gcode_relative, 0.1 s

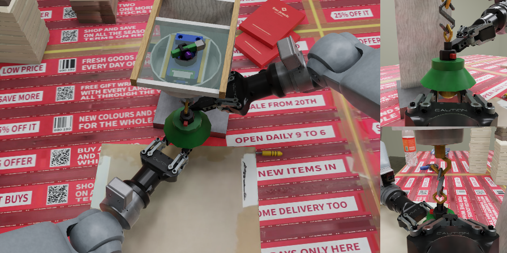R 593 -30 124, 2 90 -43, 100 -2 0, 0. L 577 -19 53, 75 -65 -11, -65 -76 -1, 36. Camera 126 24 840, 51 -6 -86, -11 -99 0

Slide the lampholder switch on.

T1 G91 G1 X0.2 Y-0.2 Z0.3
T2 G91 G1 X0.0 Y0.0 Z0.0 A0.0 B0.0 C0.0 S19.5
